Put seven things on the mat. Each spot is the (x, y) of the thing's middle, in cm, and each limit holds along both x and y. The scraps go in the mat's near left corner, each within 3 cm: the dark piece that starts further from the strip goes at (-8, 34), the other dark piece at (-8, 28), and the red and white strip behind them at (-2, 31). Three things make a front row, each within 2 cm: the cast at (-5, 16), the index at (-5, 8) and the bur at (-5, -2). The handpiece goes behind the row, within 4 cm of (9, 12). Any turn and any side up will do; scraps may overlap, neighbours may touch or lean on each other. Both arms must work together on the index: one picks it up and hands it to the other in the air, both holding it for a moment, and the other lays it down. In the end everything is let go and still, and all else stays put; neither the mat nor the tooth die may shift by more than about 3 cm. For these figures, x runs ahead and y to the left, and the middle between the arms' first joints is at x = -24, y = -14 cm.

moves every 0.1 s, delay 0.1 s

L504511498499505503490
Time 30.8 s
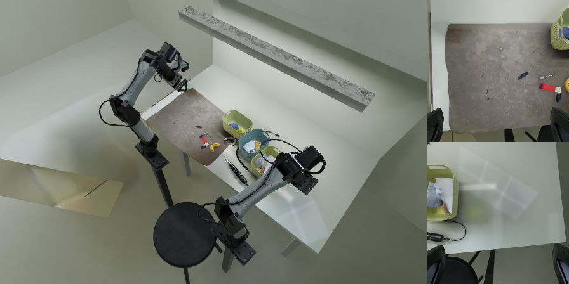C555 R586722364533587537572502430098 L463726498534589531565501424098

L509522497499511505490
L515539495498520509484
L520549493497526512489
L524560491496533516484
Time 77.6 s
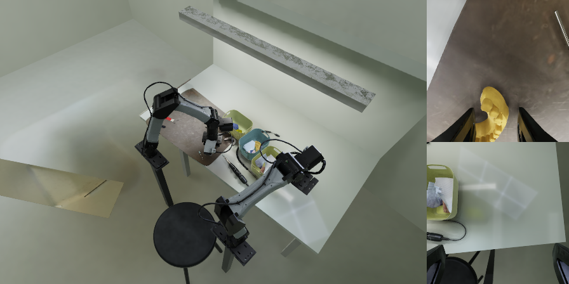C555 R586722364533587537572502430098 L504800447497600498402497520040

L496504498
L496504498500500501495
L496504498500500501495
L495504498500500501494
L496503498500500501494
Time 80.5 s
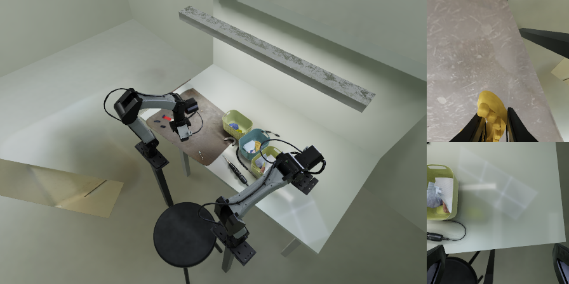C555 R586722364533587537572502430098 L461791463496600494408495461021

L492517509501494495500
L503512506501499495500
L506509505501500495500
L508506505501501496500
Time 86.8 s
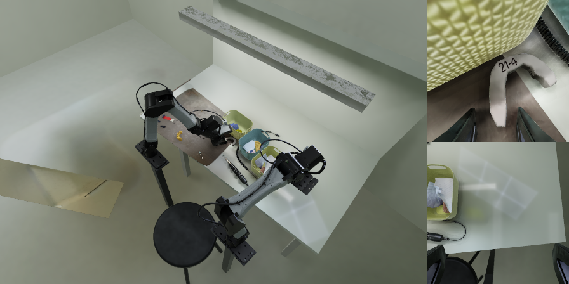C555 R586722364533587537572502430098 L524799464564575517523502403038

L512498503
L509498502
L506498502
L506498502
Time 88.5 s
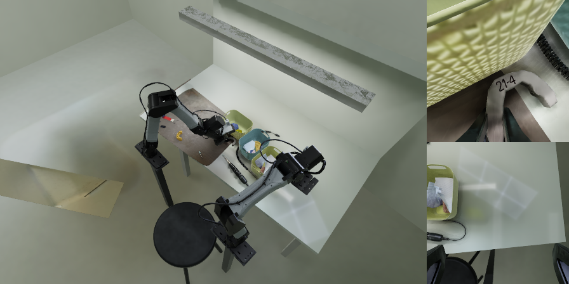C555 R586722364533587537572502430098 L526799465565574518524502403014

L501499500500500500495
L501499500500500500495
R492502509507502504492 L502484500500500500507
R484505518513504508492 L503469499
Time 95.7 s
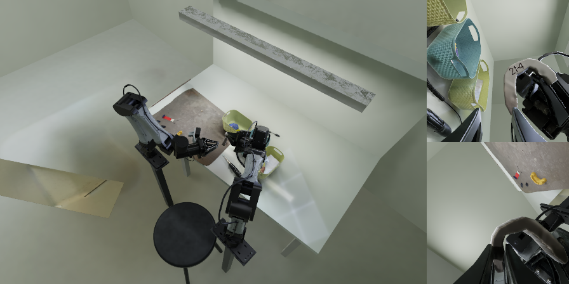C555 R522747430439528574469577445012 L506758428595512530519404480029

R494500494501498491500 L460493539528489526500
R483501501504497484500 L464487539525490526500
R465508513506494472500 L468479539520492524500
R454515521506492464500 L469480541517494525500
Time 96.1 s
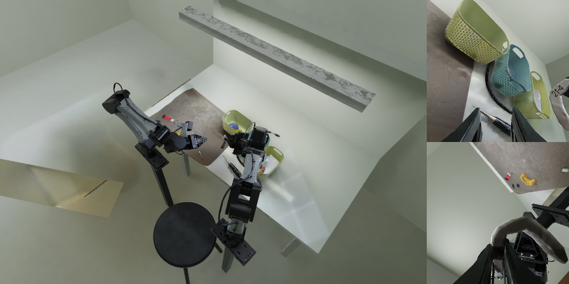C555 R519749428438535570475576440012 L490761441582535545555433451029

R453521528506490457500 L467484543514496529500
R458531532505490454500 L467487541510499532500
R463535533506488452500 L465490541504503534500
R465533532507486452500 L462494541499507537500
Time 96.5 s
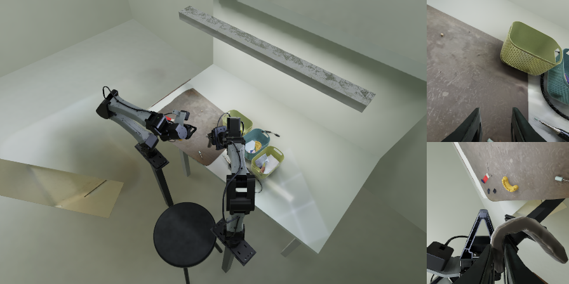C555 R499754435444556560514579440012 L476759458560555558579470447029

R468529531508483452500 L458497542493513538500
R469527530508481453500 L457499542487518539500
R470527529508479454500 L459501539481525533500
R471528529507478455500 L463501537477530526500
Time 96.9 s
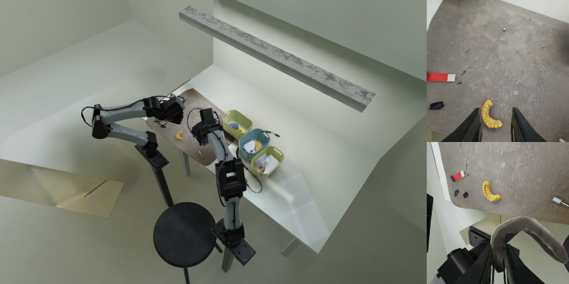C555 R484761443460576550558564449013 L457759478528579554589500454029

R475533526507476455500 L475502528477532517500
R478536525507475456500 L485499523481531508500
R485541520506474456500 L494495517487526501500
R489544518506473456500 L496492515492520498500
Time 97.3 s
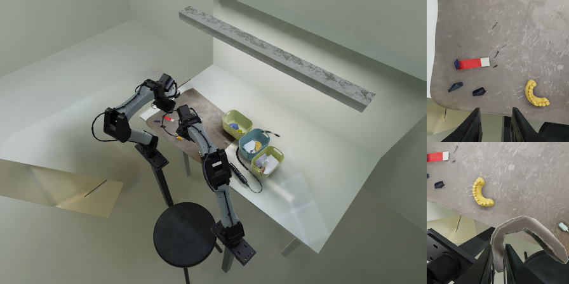C555 R471770451480587544589535471013 L445764490514596526579505439029

R496549513505480466500 L501490510497514497500
R500553511504487476500 L503491506500509497500
R505548507503493485500 L504491503501505497500
R510548500500497488500 L503491503501502498500
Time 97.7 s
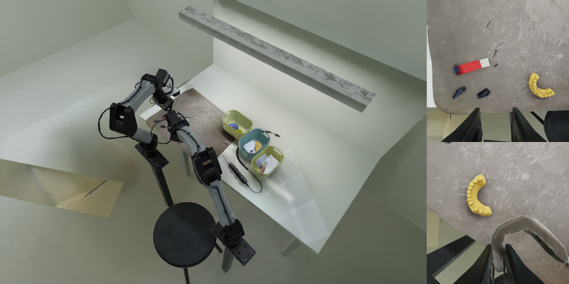C555 R466783457495588548599511492013 L444764492518597518569500428029

R509543495498498490500 L502491503
R508538495497499492500 L502491504
R507531495498499493500 L501494503
R506528495498499493500 L500497502
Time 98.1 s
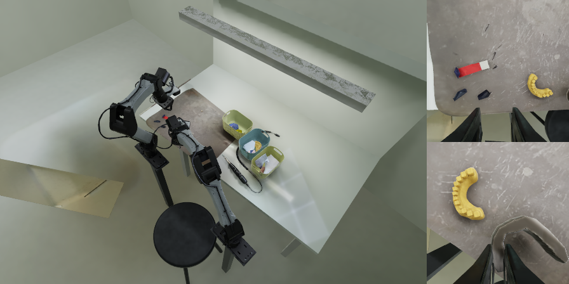C555 R466790457496588547599508493013 L445762492519596518569500427029

R507524495498500493500
R507521495498500493500
R507520495498500493500
R506519495498500493500
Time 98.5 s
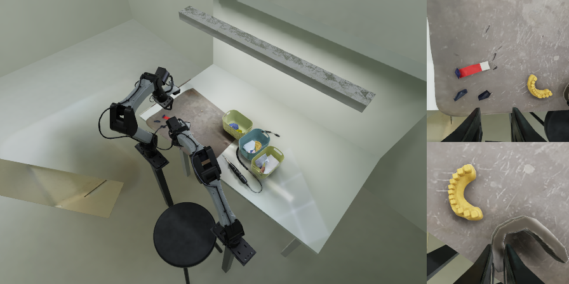C555 R467792457497588547599508493013 L445762493520596518569500428029

R506519495498499494500
R506519495498499494500
R505516495498499494500
R503510497499500496500
R501503498
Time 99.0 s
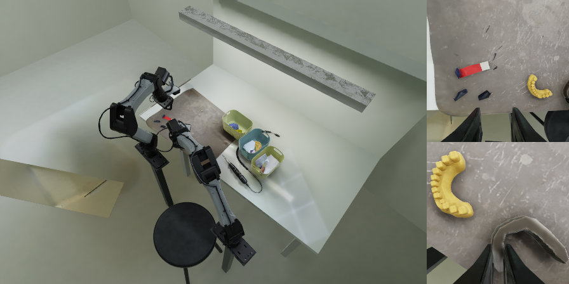C555 R468796456500589546600503493013 L445761493520596518569500428029

R501503499
R501503499
R501502499
R501502499
R501502499
R501502499
R501502499
R500502499
R500502499
R500502499
R500502499499500500520
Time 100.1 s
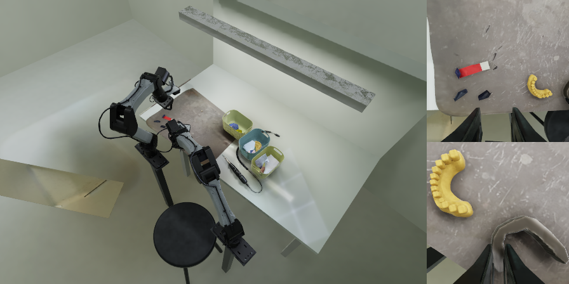C555 R468796456501589546600502493013 L445761493520596518569500428029

R500502499499500500520
R500499500500500500510
R499494502
R497477501
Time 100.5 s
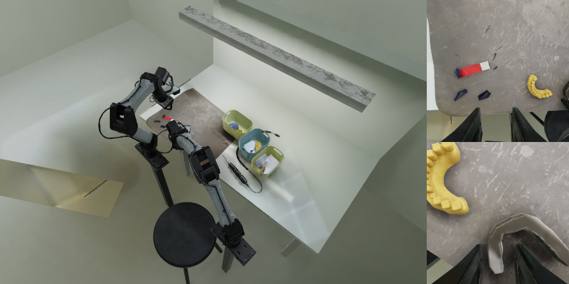C555 R468798456502589545600501493031 L445761493520596518569500428029

R496461501
R508448490504495502500
R517438484509490505500
R539441469509485505500
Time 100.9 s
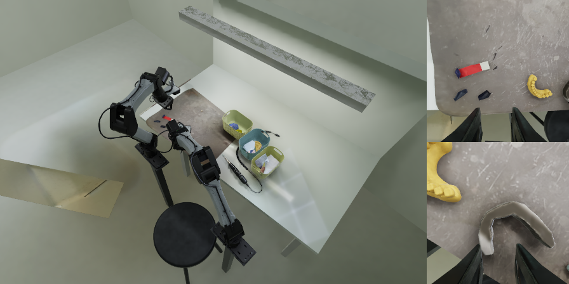C555 R471794449503591541600498496031 L445761493520596518569500428029

R553445465510481506500
R567461464509479505506
R568475462507477503506
R564482460507475503508
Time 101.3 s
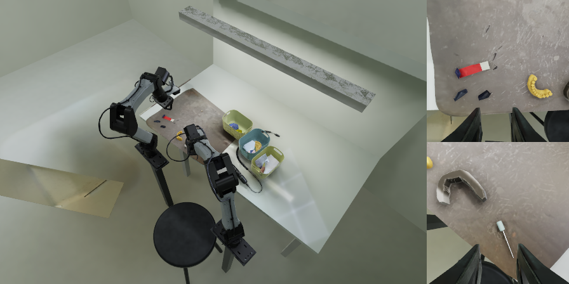C555 R490784438494588548600502508035 L445761493520596518569500428029

R559482460507473503505
R558480461509472504507
R556480463511471504505
R554481464511470504507
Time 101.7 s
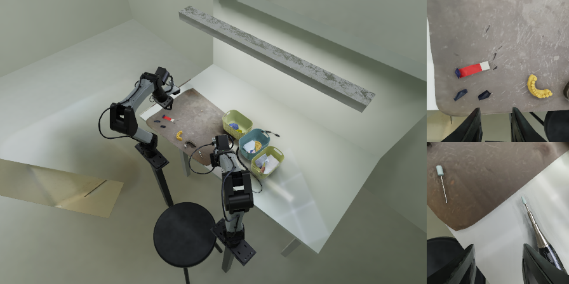C555 R516783422484587546597504525045 L445761493520596518569500428029

R551482465512469504505
R539482471512471503506
R528482478514473503500
R516481487514476502500
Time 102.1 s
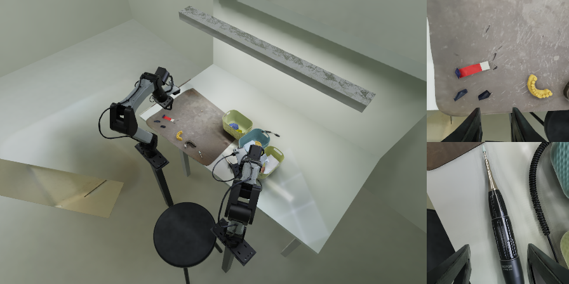C555 R536783408472586544591508542053 L445761493520596518569500428029

R511481493513480502500
R504482501512486501500
R501482508511490500500
R499483510509494500500
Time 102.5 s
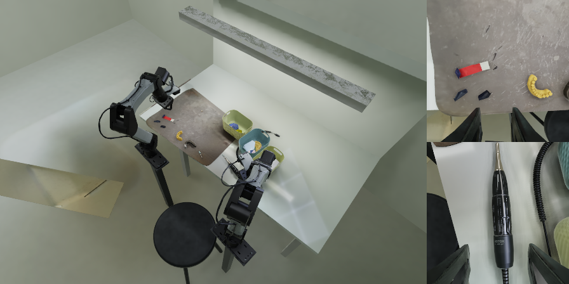C555 R540782403464583542583508555054 L445761493520596518569500428029

R500484510508496501500
R501484509507497501500
R501484509507498501500
R501486508506499501500
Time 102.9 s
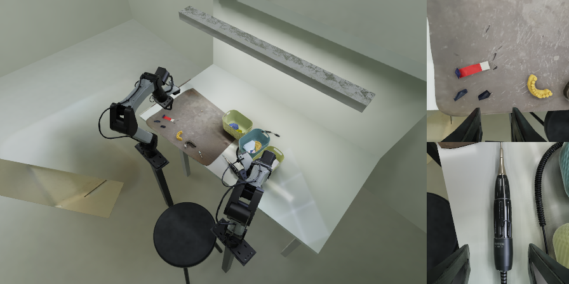C555 R540780404462581544581506559054 L445761493520596518569500428029

R501490506504499500500
R501492504503500500500
R501495502
R501497500
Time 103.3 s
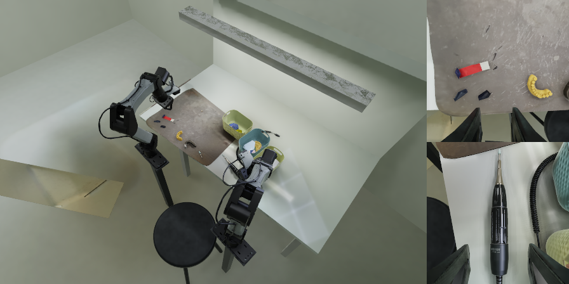C555 R540779405461580546580505560054 L445761493520596518569500428029

R501498500
hold
hold
hold
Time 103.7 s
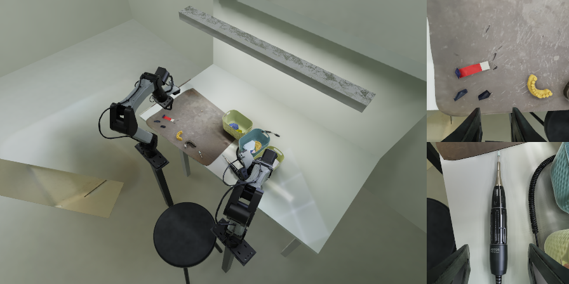C555 R540778405461579547580504560054 L445761493520596518569500428029

hold
R495513501
R490525501
R485541500497502501500
R480552498493503503500
R483551497491504504500
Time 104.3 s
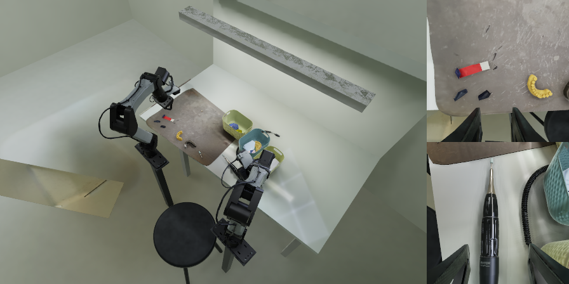C555 R539781410464576553580496560054 L445761493520596518569500428029

R486547494489504504500
R490537496491503503500
R492531497492503502500
R494527497492502502500
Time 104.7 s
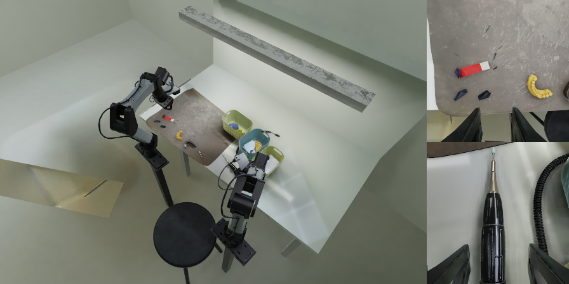C555 R536791412464577553581498559054 L445761493520596518569500428029

R495525496492502502500
R496521495493502501500
R496515496495501501500
R496513496495501501492
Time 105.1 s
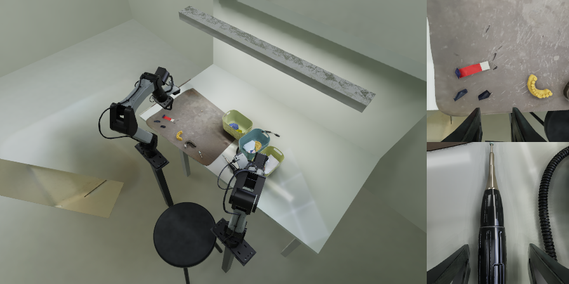C555 R536794413463578551581501558054 L445761493520596518569500428029

R496513495495501501492
R496512495495501501484
R496512496495501501484
R497510496496501500484
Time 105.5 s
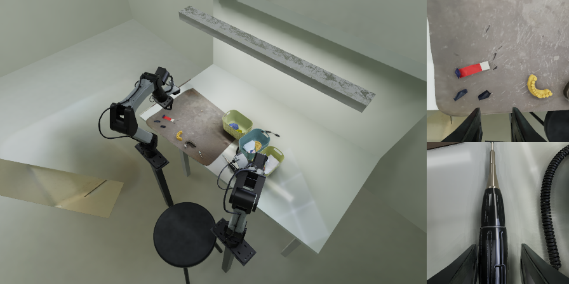C555 R536795413463578550582502558036 L445761493520596518569500428029

R498506497498501500484
R499503498499500500484
R500503497499500500485
R499503497499500500492
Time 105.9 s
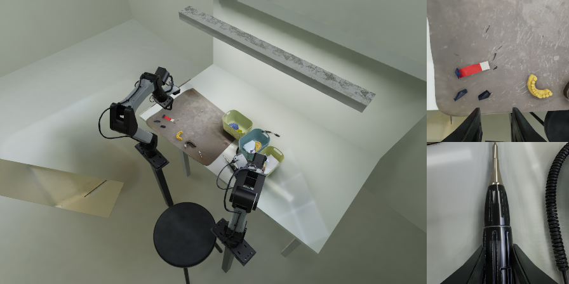C555 R535797413463579549582503557024 L445761493520596518569500428029

R499503497499500500492
R499503497499500500492
R499503497
R499503497
R499503497
R499503497
R499503497
R501487502
R503471506
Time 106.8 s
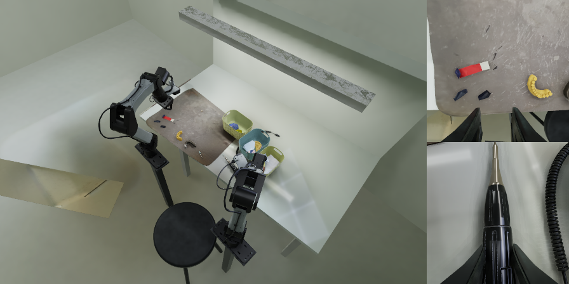C555 R535797413463579548582503557024 L445761493520596518569500428029

R499455512
R495440521506502498490
R485435544511503497490
R476438559512504498490
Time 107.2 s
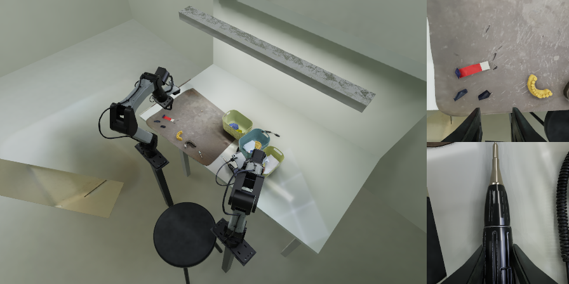C555 R532789413463583542582508556024 L445761493520596518569500428029

R469454568509505500490
R467470570505507502490
R467482570503508502490
R468482572504509501490
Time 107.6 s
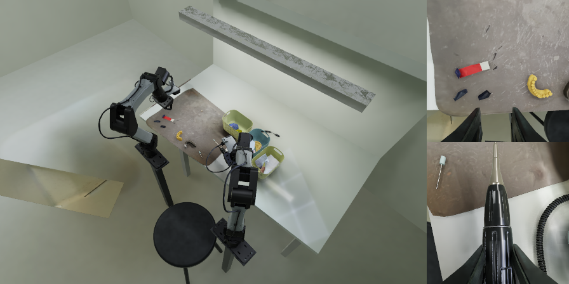C555 R521783431465582545583505556024 L445761493520596518569500428029

R468477575506509501490
R467474577507509501490
R467475576507508501490
R466476573506508501490
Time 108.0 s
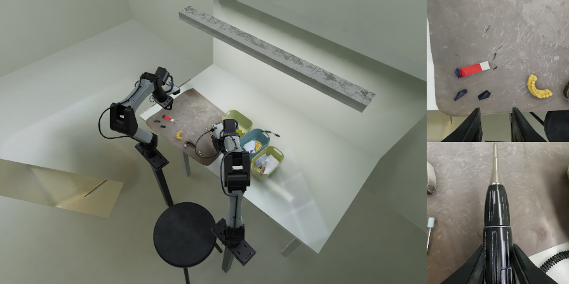C555 R510784452468583546586504551024 L445761493520596518569500428029

R466480571506508501490
R466483569507508501490
R472494560507507502490
R477504551507506502490
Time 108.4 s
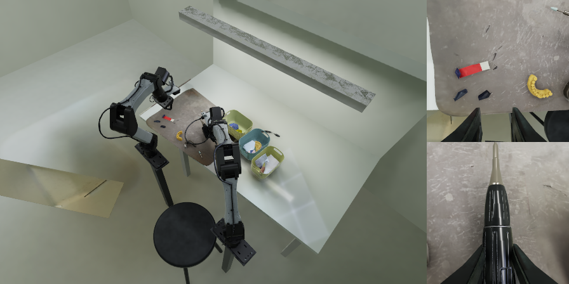C555 R498787473471583548588503547024 L445761493520596518569500428029

R488508535506505501490
R495508523505504501490
R498498518507503501490
R499495516506502501490
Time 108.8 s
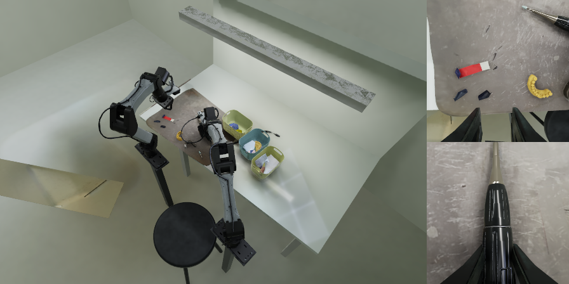C555 R494796481473582550590504543024 L445761493520596518569500428029

R499498513504501501490
R499500512503501500490
R499499511503501500490
R500500508
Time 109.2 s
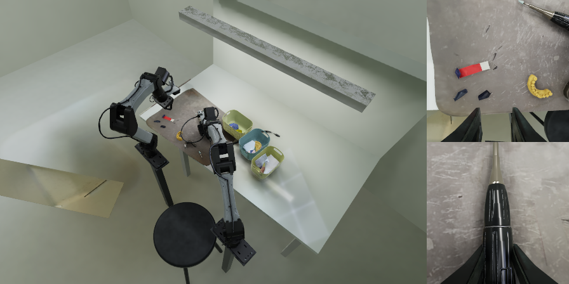C555 R493796483473581552590503543024 L445761493520596518569500428029

R500500507
R500500507
R500500506
R500500506
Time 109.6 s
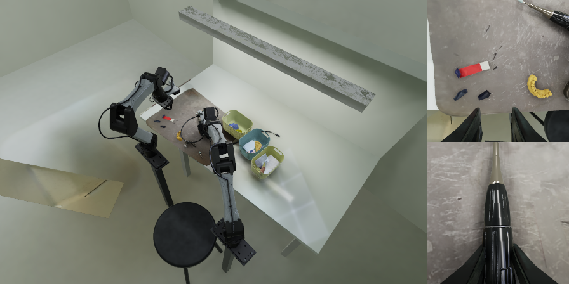C555 R493796484473580553590503543024 L445761493520596518569500428029

R500500505
R500500503
hold
hold
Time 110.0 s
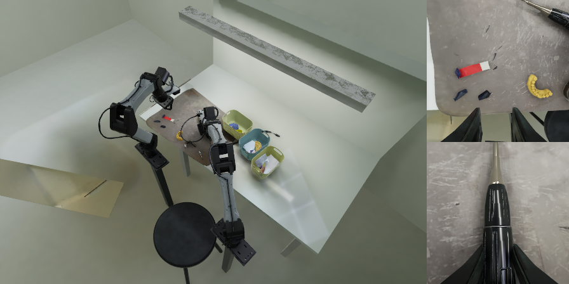C555 R493796485473580554591502542024 L445761493520596518569500428029

hold
R500500501500500500526
R500500500500500500526
R500498500500500500516
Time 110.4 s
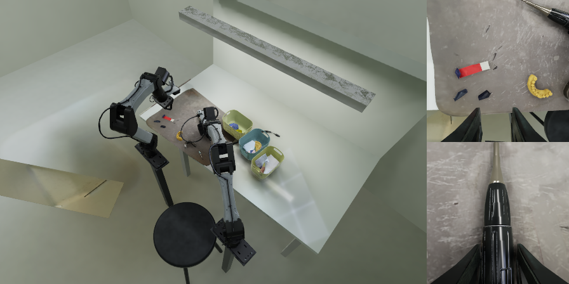C555 R493798485474580554591502542048 L445761493520596518569500428029

R500494500
R500478499
R502463499
R507447487
